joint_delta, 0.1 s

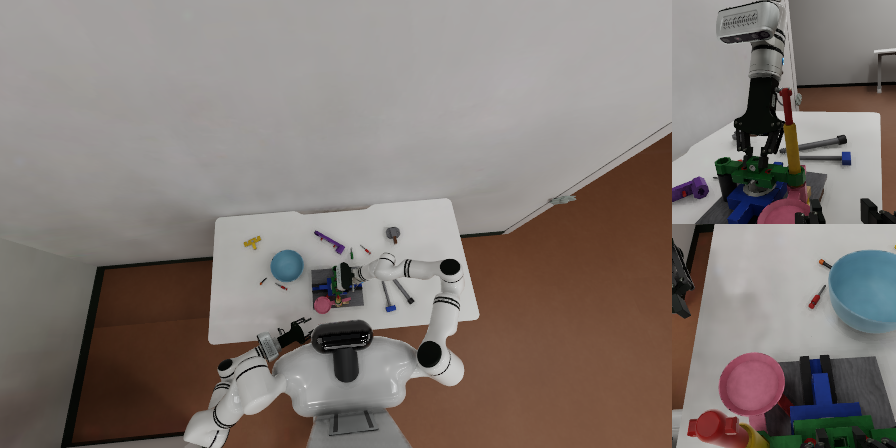R joints 62 82 22 88 93 -36 -210, 291 -4 126, 0 50 -87, 100 -1 -1, 22. L joints 31 -89 120 82 -134 -64 142, 134 120 158, 40 -86 -31, -92 -39 -11, 37. Camera 74 11 1396, 36 -2 -93, -10 -100 -1

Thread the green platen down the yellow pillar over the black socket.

R497506498493498503495478 L500500500500500500500501
